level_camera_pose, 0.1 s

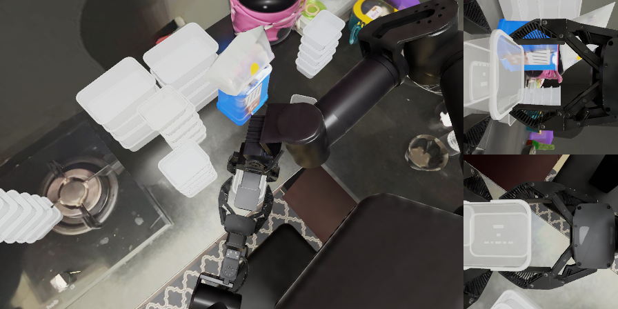R 54 788 211, 0 100 1, -97 -1 24, 80. L 54 817 208, 24 0 97, 97 0 -24, 97. Camera 891, 0 95 32, 100 0 0
R514697303500600501403499524080 L513704302524500597597500476097

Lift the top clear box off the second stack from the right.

R514698302500600500403500523069 L514704302524500597597500476098
